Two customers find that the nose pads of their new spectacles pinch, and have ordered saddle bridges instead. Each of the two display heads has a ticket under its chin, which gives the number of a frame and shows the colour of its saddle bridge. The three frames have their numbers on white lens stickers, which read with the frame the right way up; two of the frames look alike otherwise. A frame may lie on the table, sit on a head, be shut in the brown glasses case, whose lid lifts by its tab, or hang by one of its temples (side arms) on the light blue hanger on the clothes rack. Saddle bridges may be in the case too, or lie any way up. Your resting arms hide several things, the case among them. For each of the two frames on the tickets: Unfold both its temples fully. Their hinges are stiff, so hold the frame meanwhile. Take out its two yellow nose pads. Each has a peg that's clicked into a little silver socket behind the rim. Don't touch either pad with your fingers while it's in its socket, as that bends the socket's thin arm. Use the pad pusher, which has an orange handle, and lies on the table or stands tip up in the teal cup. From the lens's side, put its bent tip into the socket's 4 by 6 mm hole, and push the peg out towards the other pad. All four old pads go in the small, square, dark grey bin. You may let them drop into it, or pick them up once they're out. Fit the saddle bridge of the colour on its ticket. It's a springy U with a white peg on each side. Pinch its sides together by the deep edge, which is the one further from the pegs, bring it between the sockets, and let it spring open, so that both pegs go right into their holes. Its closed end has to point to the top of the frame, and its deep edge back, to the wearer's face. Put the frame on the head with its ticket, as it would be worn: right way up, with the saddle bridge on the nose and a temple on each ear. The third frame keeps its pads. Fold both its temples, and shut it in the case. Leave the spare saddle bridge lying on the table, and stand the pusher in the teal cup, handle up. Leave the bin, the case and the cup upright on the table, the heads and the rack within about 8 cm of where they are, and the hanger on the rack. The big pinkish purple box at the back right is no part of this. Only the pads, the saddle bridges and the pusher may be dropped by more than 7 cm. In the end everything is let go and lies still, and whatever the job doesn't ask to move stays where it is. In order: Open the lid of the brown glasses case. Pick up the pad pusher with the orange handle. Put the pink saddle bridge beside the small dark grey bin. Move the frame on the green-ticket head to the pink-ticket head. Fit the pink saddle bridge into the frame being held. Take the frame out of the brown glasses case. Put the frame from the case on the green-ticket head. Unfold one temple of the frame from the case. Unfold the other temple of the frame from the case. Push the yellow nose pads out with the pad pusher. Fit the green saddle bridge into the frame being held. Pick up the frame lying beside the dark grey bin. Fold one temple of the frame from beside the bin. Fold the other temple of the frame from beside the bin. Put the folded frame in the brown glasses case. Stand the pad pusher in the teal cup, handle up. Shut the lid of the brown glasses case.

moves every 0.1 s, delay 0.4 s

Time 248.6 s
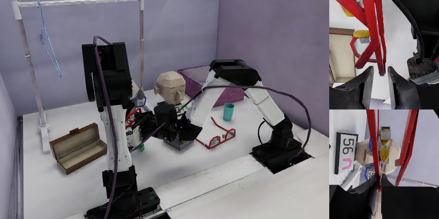C529 R468623458419513557481402494004 L456621431518598509582490444023

R501498500 L496474499
R501498500 L498461499504503499500
R501498500 L500454500508506499500
R507493499497492501497 L509461497513512498500
R513487498494485501497 L517465497517516498500
R518480497491478502497 L523470499521519498500
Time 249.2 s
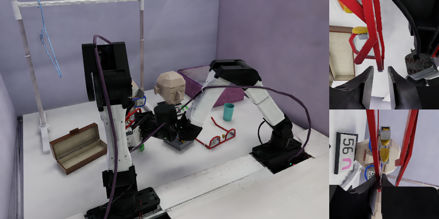C529 R468623458419513557481402494004 L456617431519598508582489444023

R515464496487475507497 L526475501522520498500
R512459492485472510497 L529481502522522497507
R511465488485470509497 L528483506522522497507
R512473485485469507497 L527482510524522497505
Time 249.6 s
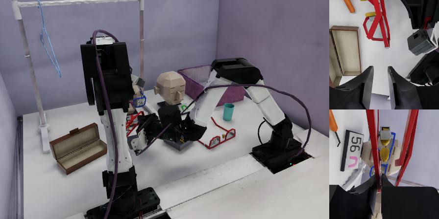C529 R473626458415519549475403494004 L458607431521596519576496435023

R513476483485469505497 L527481512525522497500
R514475482485468505497 L528480511526522497500
R515475481485468504497 L528479512526522497500
R516478480485467503497 L529478512527522497500
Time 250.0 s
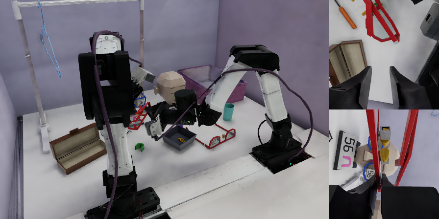C529 R479617459405518526482402501004 L466602429528591530563506422029

R518483479485467501497 L529478513527522497500
R520485478485466500497 L529478513527522497500
R521486477485466500497 L529477513527522497500
R523486477485465500497 L530476513527522497500
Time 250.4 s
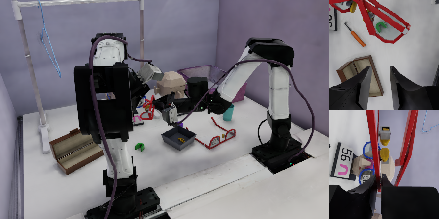C529 R484609459401514501487401509004 L473597429538583541547521414029

R524487476485465499497 L530475512527522497500
R526487476485465498497 L531474512528522496500
R527484476486465499497 L531473512528522496500
R520486478489472499497 L531473511528522496500
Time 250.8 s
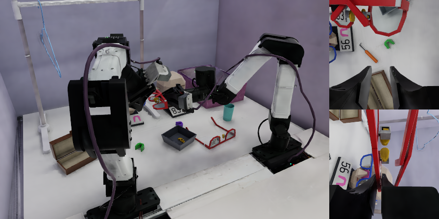C529 R489602458404508474487402516004 L481593430548573549532537413029

R512487480492480500497 L531472511529522497500
R505490484495487499497 L531471510529522496500
R501493488497492499497 L531471509529522496500
R499495493497495498497 L531470508529522496500
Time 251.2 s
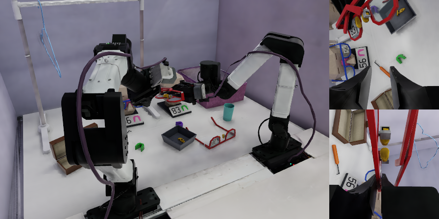C529 R496600456414503450482405524004 L488589431560561552517553417029

R498495495498497498497 L530471508527521497500
R498496496498498498497 L525474506524517497500
R499500497498498498497 L522478507520513497500
R500503497498499498497 L519484507516510498500
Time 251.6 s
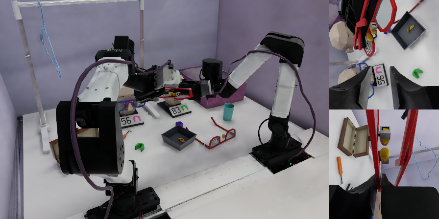C529 R498598453418501442481405525004 L496584432571549551505569428029

R500502497 L517486507513508498500
R500502498 L515487507512506498500
R500501499 L513489508510505498500
L513491508509505499500
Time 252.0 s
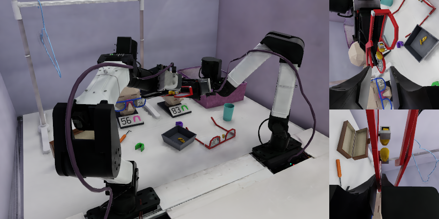C529 R498597452419501441480405526004 L502581433578540547497578438029

L513491508509504499500
L510492507508503499500
L507492506507502499500
L503492506506500499500
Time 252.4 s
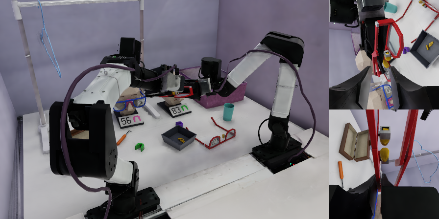C529 R498597452420501440479406526004 L505580433581537546495582443029

L502493506506500499500
L502494505505500499500
L502494505505500499500
L502494504504500499500
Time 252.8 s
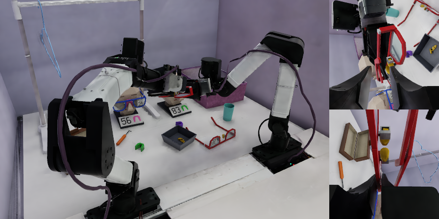C529 R498597452420501440479406526004 L507579434582536544493583445029

L501495503503500499500
L500497501
hold
hold
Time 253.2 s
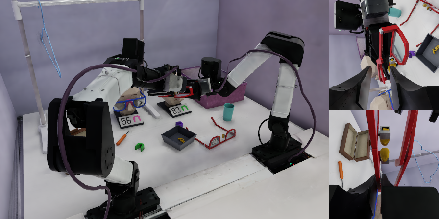C529 R498597452420501440479406526004 L508578435583534545494585447029

hold
hold
L498499497499498500500
L496498495499497500500
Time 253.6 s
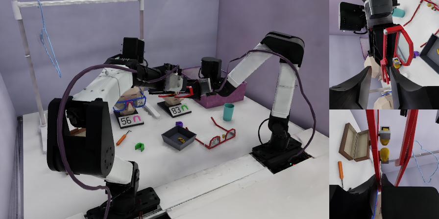C529 R498597452420501440479406526004 L508578435583533546494586449029

L494496494499496500500
L492497493498495500500
L494501495497496500500
L495503497497496501500
L501507502497497501500
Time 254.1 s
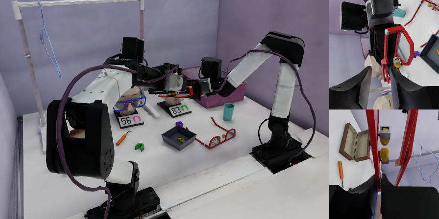C529 R498597452420501440479406526004 L507576434582532547496586450029

L506510506497497501500
L512511509497498501500
L513510513
L513507516
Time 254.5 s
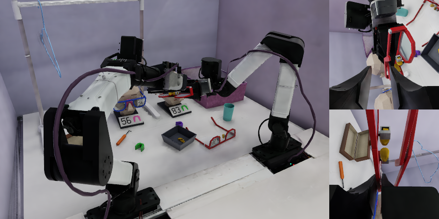C529 R498597451420501440479406526004 L506575433581531549497586450029

L512506517501497501500
L508504514501497501500
L503501511501497500500
L499496508502497500500
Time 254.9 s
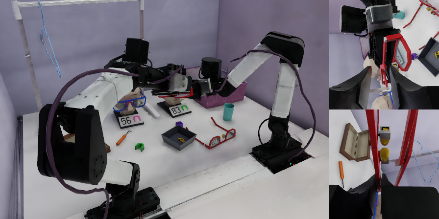C529 R498597451420501440479406526004 L511578434582532547496585448029

L499494507502498500500
L499494507
L499493508
L496485511495496497500
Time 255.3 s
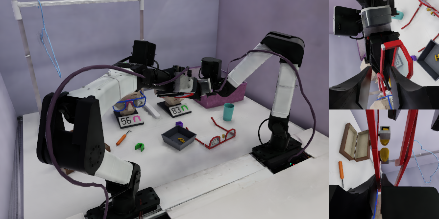C529 R498597451420501440479406526004 L514580437581533548496584447029

L493476514490493493500
L490469516485491489500
L488469516482491487500
L487473514479491486500
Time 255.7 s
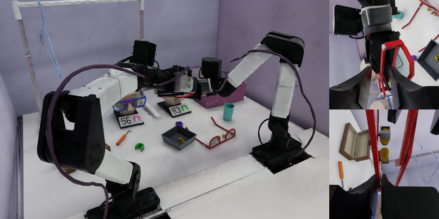C529 R498597452420501440479406526004 L514581438581534547496583445029

L487476514478492486500
L487478514477492486500
L487480514477492485500
L486483514476492485500
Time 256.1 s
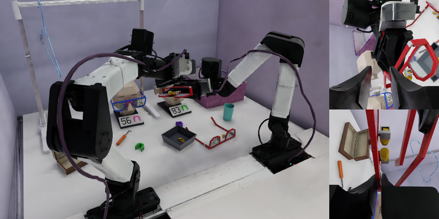C529 R498597452419501441480406526004 L511573444580533550511574434030

L486484514476493485500
L485485514476493485500
L485486515476492485500
L485489514476492484500
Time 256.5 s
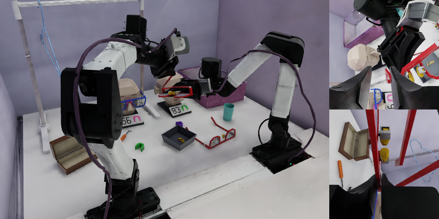C529 R498597452419501441480406526004 L506568450579533551527557422030

L485490514476492484500
L484492515476492484500
L483493516476492484500
L483495516476492484500
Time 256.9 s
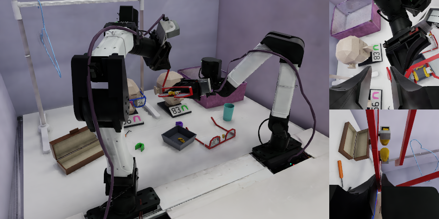C529 R498597452419501441480406526004 L501565456579534551541534415030

L483496515476492484500
L484498514476492483500
L485500514477493484500
L489498508482495487500
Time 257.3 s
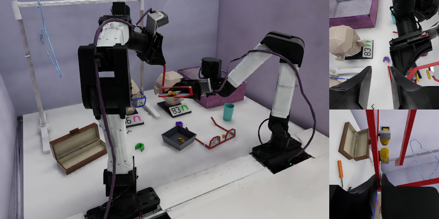C529 R498597452419501441480406526004 L495565463579534552552508415030

L490498507485496489500
L491498505487496490500
L491497506489496491500
L491497506491497493500
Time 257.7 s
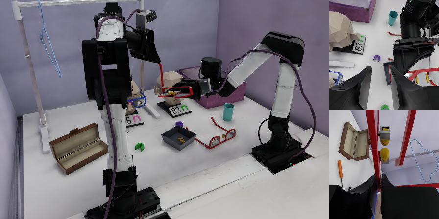C529 R498597452419501441480406526004 L491566469579534551559482421030

L492497505494498495500
L493496504497499497500
L494495502
L494494502
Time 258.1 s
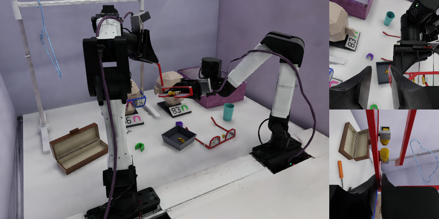C529 R498597452419501441480406526004 L489568470579534551560468427030

L494494502
L494494502
L496493499
L498492497
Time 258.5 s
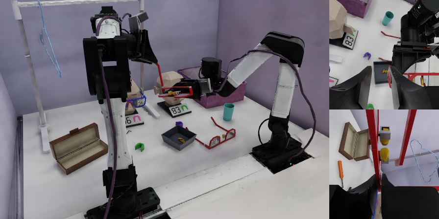C529 R498597452419501441480406526004 L488568471580534550560465428030

L500492495
L500493495
L500493496
L500493496
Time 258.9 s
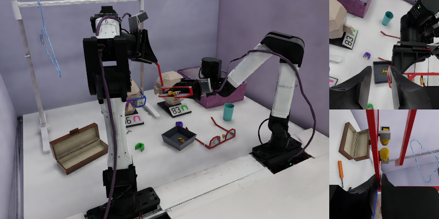C529 R498597452420501441480406526004 L488568471580534550560464429030

L500493496
L500493496
L500493496
L500493496
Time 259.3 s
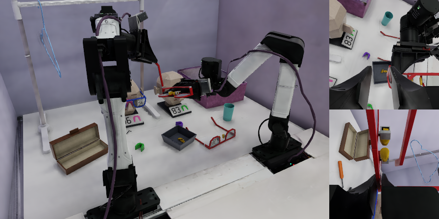C529 R498597452420501440479406526004 L488568471580534550560463429030

L500493496
L500494496
L500495497
L499498499
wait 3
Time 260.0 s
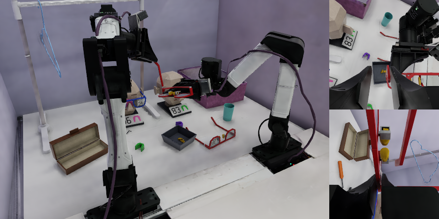C529 R498597452420501440480406526004 L488566470579533551560465428030

hold
hold
L498499497
L496497494
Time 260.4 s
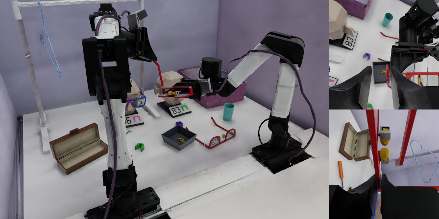C529 R498597452420501440480406526004 L488566470579533551561465429030

L490494490
L485492488
L483490485
L483491484
L491501485492500495500
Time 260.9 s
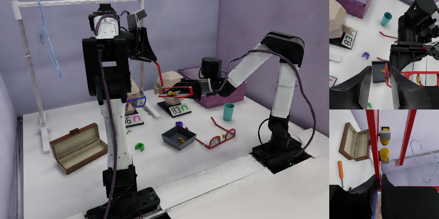C529 R498597452420501440480406526004 L487566469579533551561464429030

L499510486485498491500
L505518488478495487500
L508522488474493485500
L507522488472492484500
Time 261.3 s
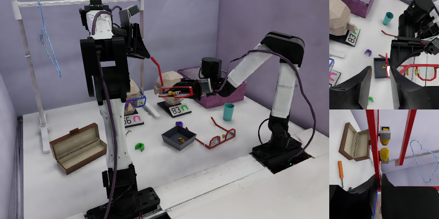C529 R498597452420501440480406526004 L481561465578532553562465429030

L507516489474491485500
L507512489476491485500
L507513489476490485500
L506513489476490485500
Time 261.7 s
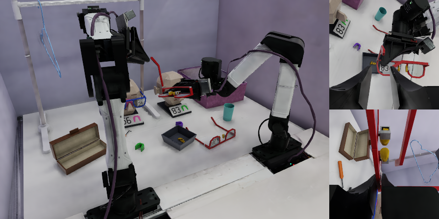C529 R498597452420501440480406526004 L482567462580534549560444443030

L506513491476490485500
L506513491476490485500
L506514491476490484500
L506514491476490484500
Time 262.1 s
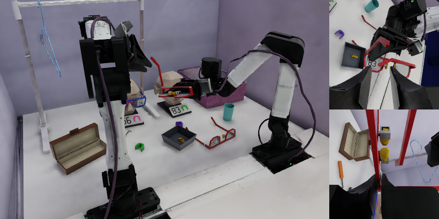C529 R498597452420501440480406526004 L484572458580535548555425463030

L505513491476490484500
L506513492476490485500
L506513492476490485500
L506514491476490485500
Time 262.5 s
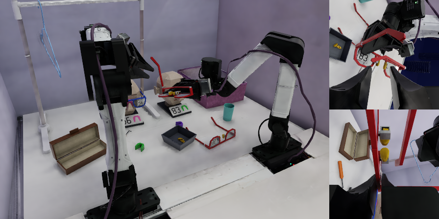C529 R498597452420501440480406526004 L485576455580536548546412488030

L506514491476490485500
L506514491476490485500
L506514492477490485500
L504510495483493488500
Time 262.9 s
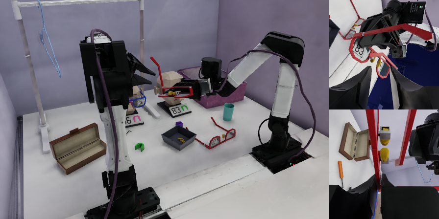C529 R498597452420501440480406526004 L487581452581536547534407513030

L505508498488495491500
L506505502492496494500
L509507501494497495500
L511508501494498496500
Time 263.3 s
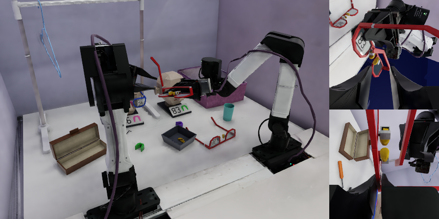C529 R498597452420501440480406526004 L489585448581536546519409537030

L511509501495498496500
L513510502495499497500
L510510501496499498500
L508507500497500499500
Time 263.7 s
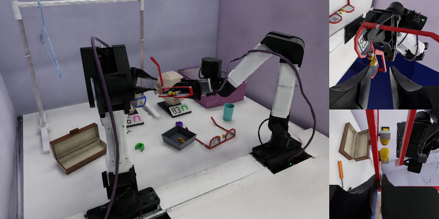C529 R498597452420501440480406526004 L489586449581535547513411544030

L505506500
L505506499
L505507499
L505507499
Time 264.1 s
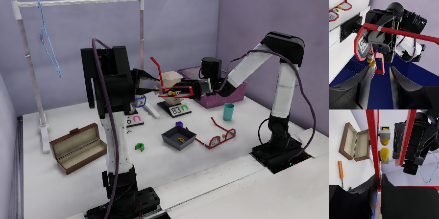C529 R498597452420501440480406526004 L491587450582534547509412547030

L504507499
L502505499
L500503500
hold
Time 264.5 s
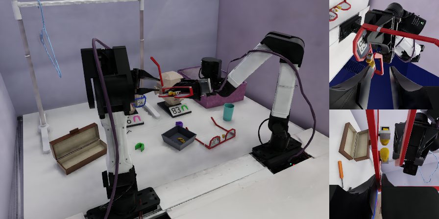C529 R498597452420501440480406526004 L492587450582534546509412547030

hold
hold
hold
hold
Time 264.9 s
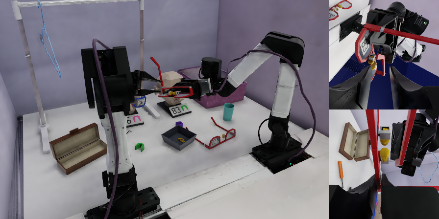C529 R498597452420501440480406526004 L492588449582534546509413548030

hold
hold
L505502502500499500500
L510504505500498500500
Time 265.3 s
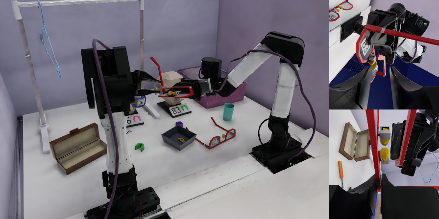C529 R498597452420501440480406526004 L492588450582535546510413548030

L514505508500497501500
L514503512501496501500
L512502515501495501500
L512502516501495501500
L507501513501496500500
L503499510501496500500
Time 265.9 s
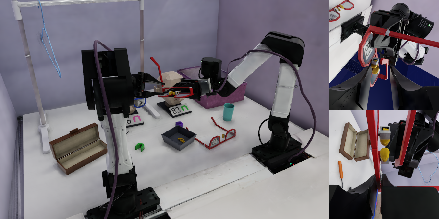C529 R498597452420501440480406526004 L496590450581536546510413549030

L499497509501497500500
L498495508
L499493507
L500491507
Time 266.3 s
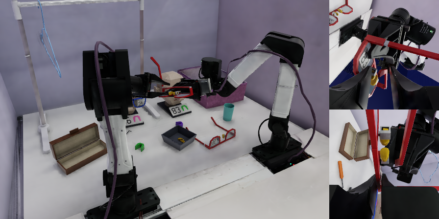C529 R498597452420501440480406526004 L500591452580536548509414549030

L499483508508502504500
L499475509514504507500
L498468509519507511500
L499469507521508513500
